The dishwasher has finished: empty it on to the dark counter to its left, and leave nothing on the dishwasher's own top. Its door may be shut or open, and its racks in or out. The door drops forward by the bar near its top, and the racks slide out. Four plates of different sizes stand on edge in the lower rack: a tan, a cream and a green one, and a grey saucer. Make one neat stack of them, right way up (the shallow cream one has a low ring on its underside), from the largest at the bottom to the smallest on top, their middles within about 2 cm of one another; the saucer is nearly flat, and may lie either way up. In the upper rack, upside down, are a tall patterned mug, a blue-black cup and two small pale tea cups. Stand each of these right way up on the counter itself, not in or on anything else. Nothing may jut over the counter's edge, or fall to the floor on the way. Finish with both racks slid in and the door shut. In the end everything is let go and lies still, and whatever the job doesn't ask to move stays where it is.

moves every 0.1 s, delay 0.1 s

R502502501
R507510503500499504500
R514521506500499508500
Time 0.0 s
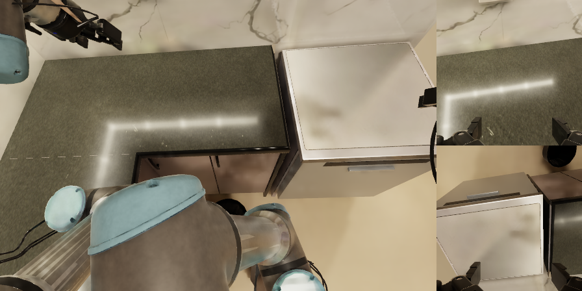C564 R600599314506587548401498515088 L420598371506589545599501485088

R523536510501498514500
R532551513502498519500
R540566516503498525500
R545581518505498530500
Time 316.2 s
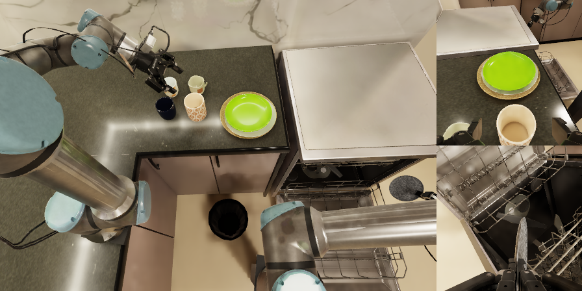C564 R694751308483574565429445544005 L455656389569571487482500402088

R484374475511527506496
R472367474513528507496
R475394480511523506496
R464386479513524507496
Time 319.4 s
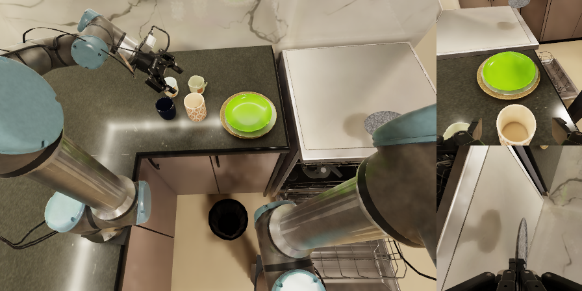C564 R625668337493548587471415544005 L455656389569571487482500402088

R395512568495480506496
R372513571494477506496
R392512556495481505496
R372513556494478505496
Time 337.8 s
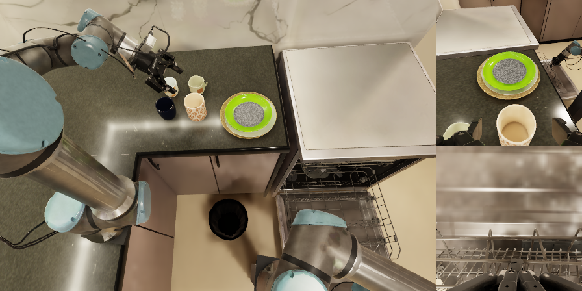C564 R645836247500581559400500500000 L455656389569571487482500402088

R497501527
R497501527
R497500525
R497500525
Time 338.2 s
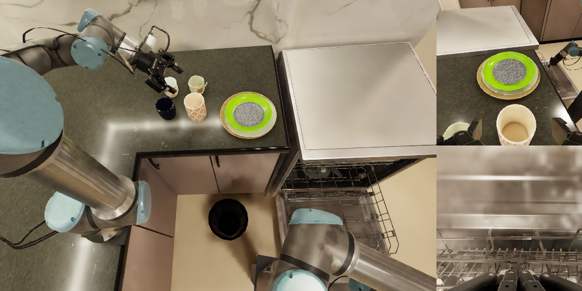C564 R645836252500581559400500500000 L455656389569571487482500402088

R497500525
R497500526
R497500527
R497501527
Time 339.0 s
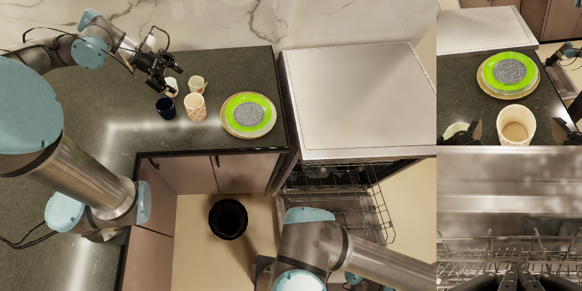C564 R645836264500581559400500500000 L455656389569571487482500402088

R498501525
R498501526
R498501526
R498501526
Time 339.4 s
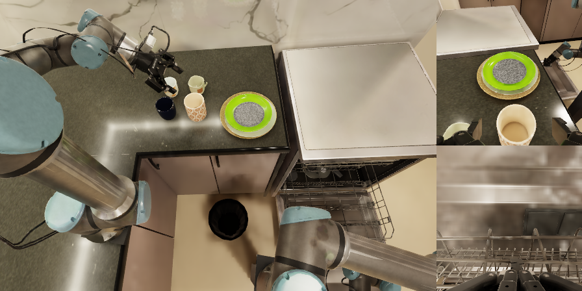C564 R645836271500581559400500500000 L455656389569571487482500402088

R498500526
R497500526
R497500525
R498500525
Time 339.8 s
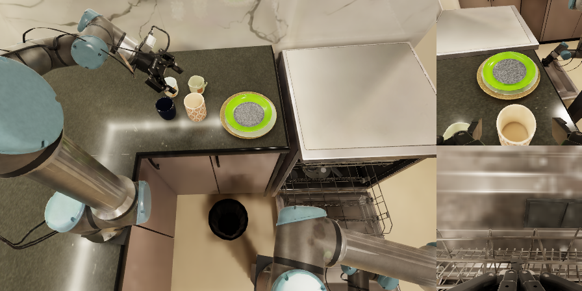C564 R645836276500581559400500500000 L455656389569571487482500402088

R498501525
R498501526
R498501526
R498501526
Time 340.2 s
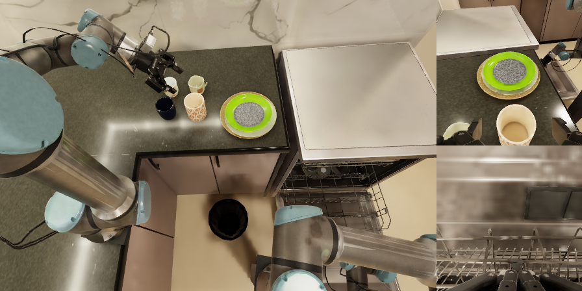C564 R645836282500581559400500500000 L455656389569571487482500402088

R498501526
R498501526
R498501525
R498500524
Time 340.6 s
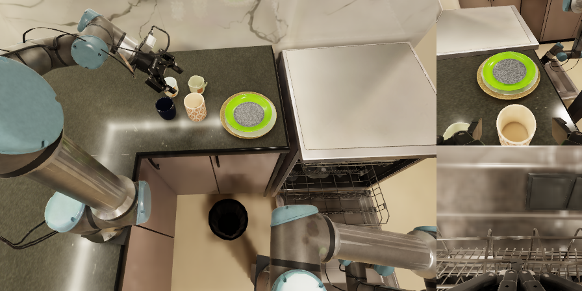C564 R645836288500581559400500500000 L455656389569571487482500402088

R498500525
R497500525
R497500526
R497500526
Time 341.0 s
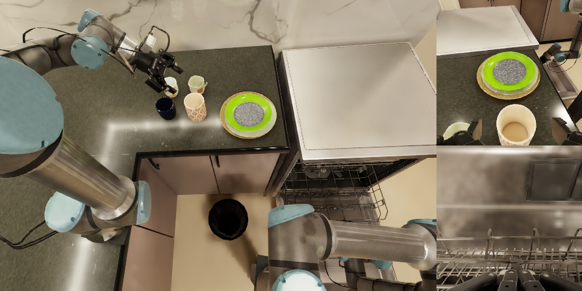C564 R645836293500581559400500500000 L455656389569571487482500402088

R498501526
R498501526
R498501525
R498501525
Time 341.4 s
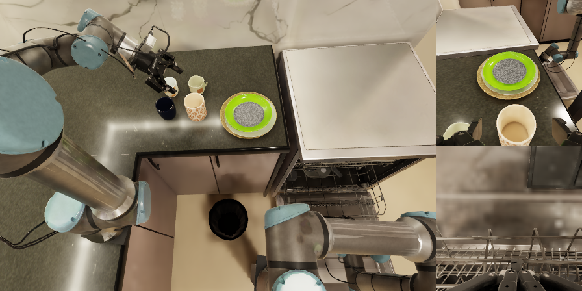C564 R645836299500581559400500500000 L455656389569571487482500402088

R498501525
R498501525
R498501525
R498501526
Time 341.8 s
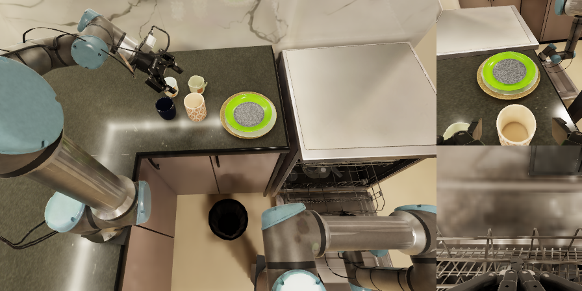C564 R645836305500581559400500500000 L455656389569571487482500402088

R498501526
R498501526
R498501524
R498501524
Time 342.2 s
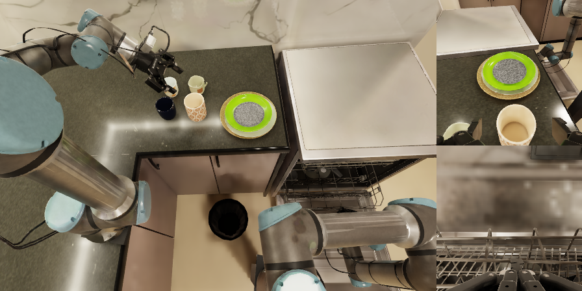C564 R645836311500581559400500500000 L455656389569571487482500402088

R498501524
R497501525
R497501525
R497501525
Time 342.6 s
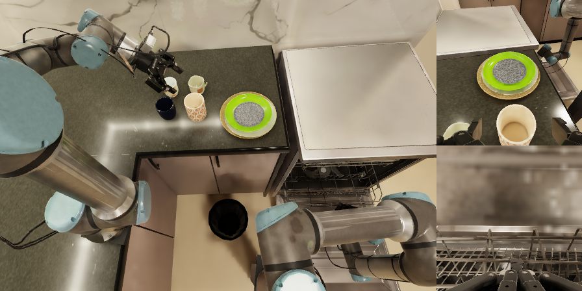C564 R645836317500581559400500500000 L455656389569571487482500402088

R497501526
R497501526
R498501525
R497501524
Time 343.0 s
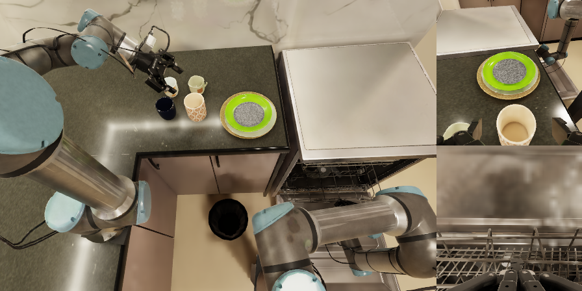C564 R645836323500581559400500500000 L455656389569571487482500402088

R497501524
R497501525
R497501525
R497501526
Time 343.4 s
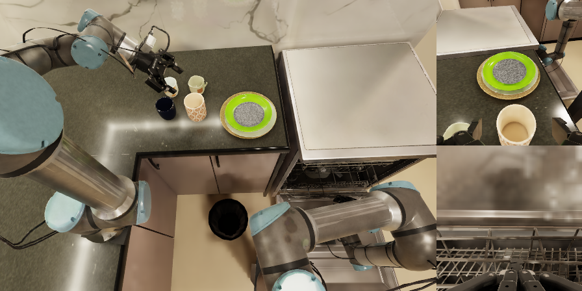C564 R645836329500581559400500500000 L455656389569571487482500402088

R497501526
R497501526
R497501524
R497501524
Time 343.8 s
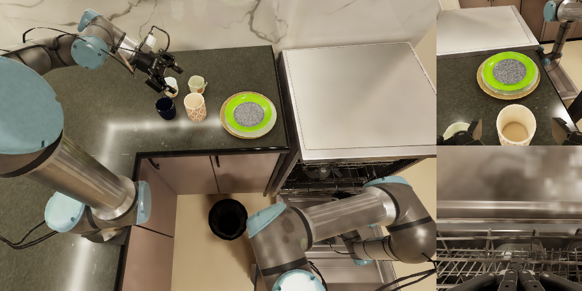C564 R645836334500581559400500500000 L455656389569571487482500402088

R497501525
R497501525
R497501526
R497501525
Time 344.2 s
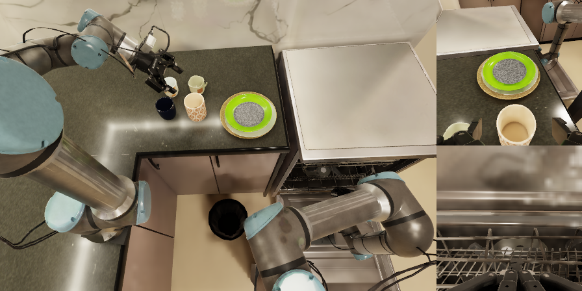C564 R645836340500581559400500500000 L455656389569571487482500402088

R497501525
R497501523
R497501520
R497501518
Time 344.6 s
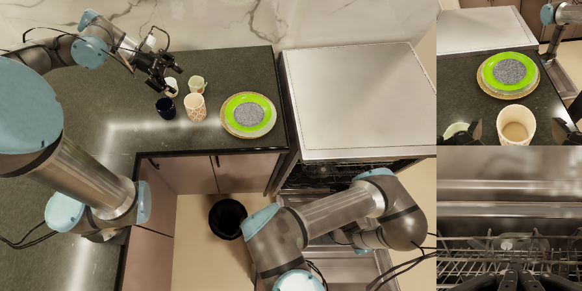C564 R645836345500581559400500500000 L455656389569571487482500402088

R497501516
R497501514
R498501513
R498501510
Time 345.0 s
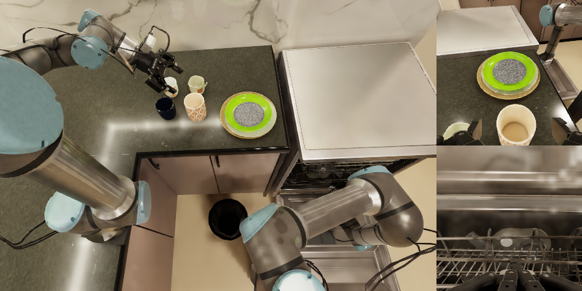C564 R645836350500581559400500500000 L455656389569571487482500402088

R498501507
R498496501
R498491496
R498486491
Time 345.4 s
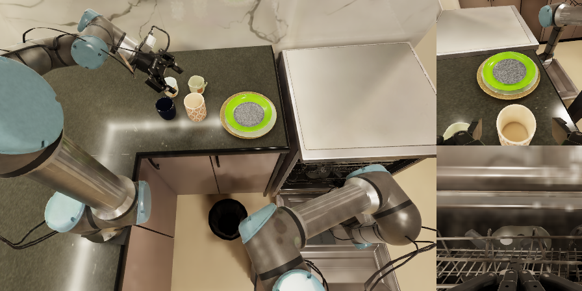C564 R645836351500581559400500500000 L455656389569571487482500402088

R501481489
R503480489
R503484492
R503489495
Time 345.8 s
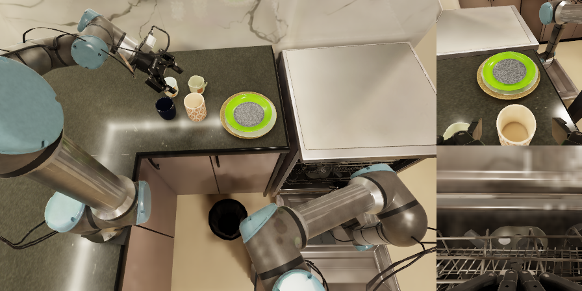C564 R644833348499581559400499500000 L455656389569571487482500402088

R503492498
R502495500
R502496500
R502497501
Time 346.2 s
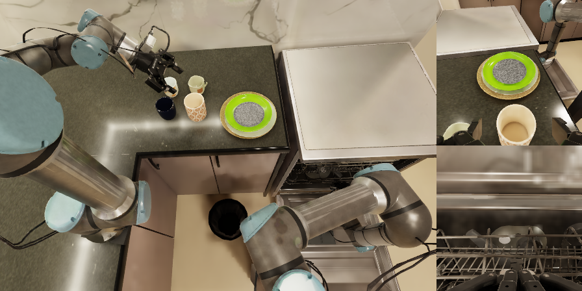C564 R644831347499581559400499500000 L455656389569571487482500402088

R502497501
R502498501
hold
hold
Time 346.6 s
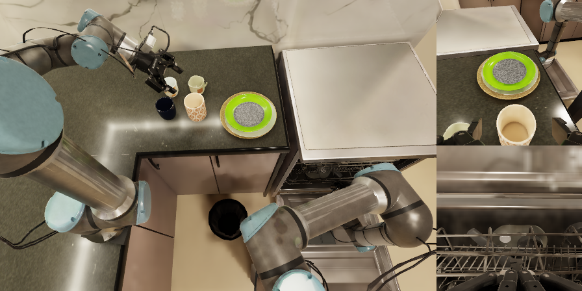C564 R645830347499581559400499500000 L455656389569571487482500402088

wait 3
R502502496
R508505486499500499500
R518510470497501499500
R529516450496501499500
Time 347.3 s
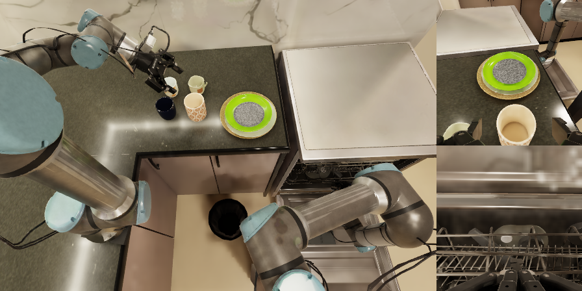C564 R646830346500581559400500500000 L455656389569571487482500402088

R539522427494502500500
R546528404493502500500
R549532382492502501500
R537527403493501501500
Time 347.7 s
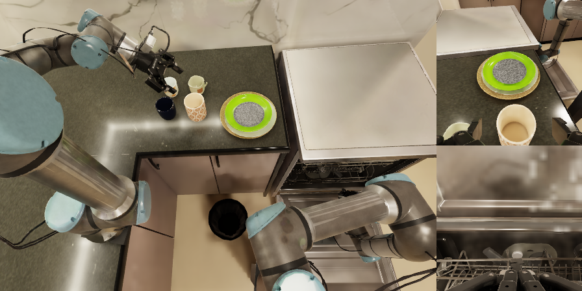C564 R656835327501584555400501501000 L455656389569571487482500402088

R535529388493501502500
R529531373493501503500
R521525396495501503500
R516528378495500504500
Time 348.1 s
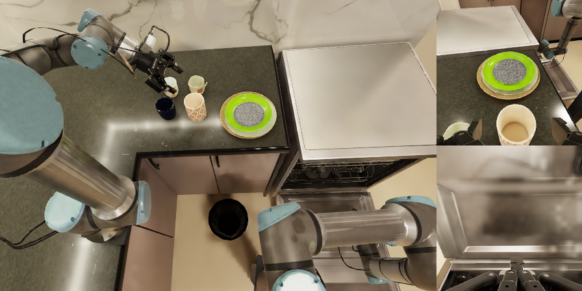C564 R664841304501586550400500502000 L455656389569571487482500402088

R507529363497500505500
R502524388498500505500
R493525372499500506500
R481526361501499506500
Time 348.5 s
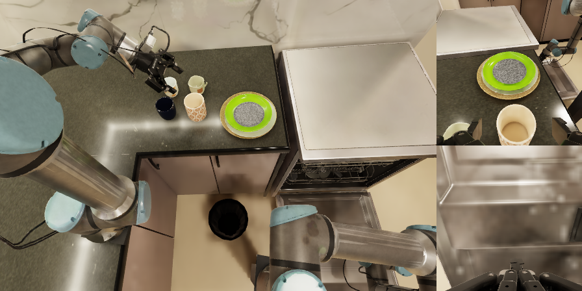C564 R667848270498588547400496503000 L455656389569571487482500402088

R481521388501499505500
R469521377503499505500
R456519373506499505500
R461515399505499504500
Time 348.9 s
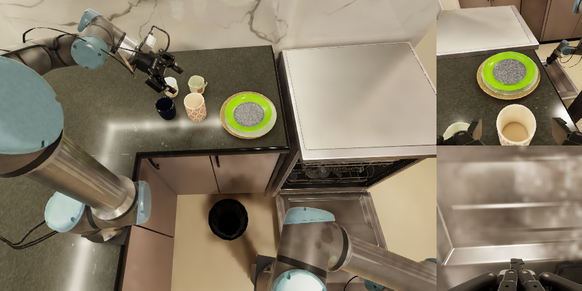C564 R663852244494587548400492502000 L455656389569571487482500402088

R448514393508499504500
R437512394510499503500
R425510390513499502500
R437508415511499502500
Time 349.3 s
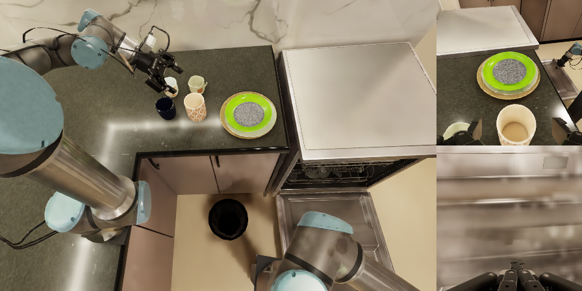C564 R649856213491584554401489500000 L455656389569571487482500402088

R431505421513500500500
R427503429514500498500
R421500432515500497500
R419498437516501495500
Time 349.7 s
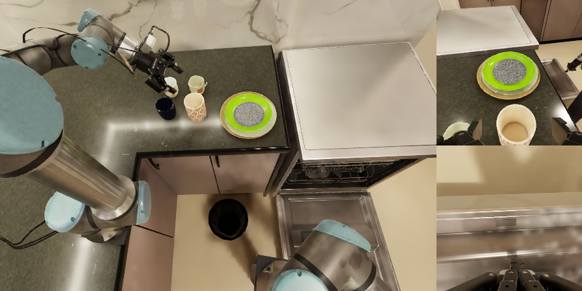C564 R635857196491578562401489499000 L455656389569571487482500402088

R421496446516501494500
R428495457515502493500
R438494467513502493500
R450495477511502493500
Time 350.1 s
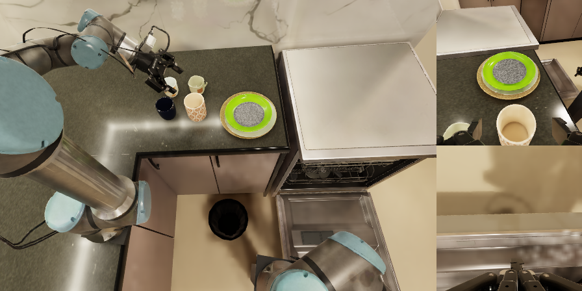C564 R614855181496569572400495499000 L455656389569571487482500402088

R463496485508501495500
R476498492506501497500
R486499497503500498500
R492500500
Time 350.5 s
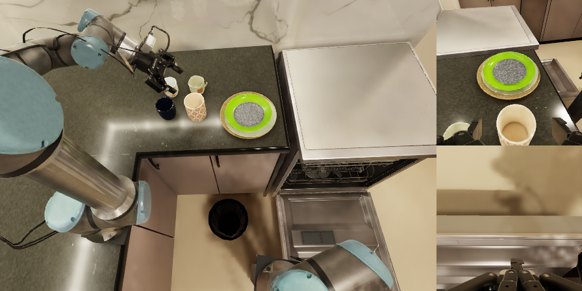C564 R607854177499565576400499500000 L455656389569571487482500402088

R495501502
R497501503
R497501503
R498501503
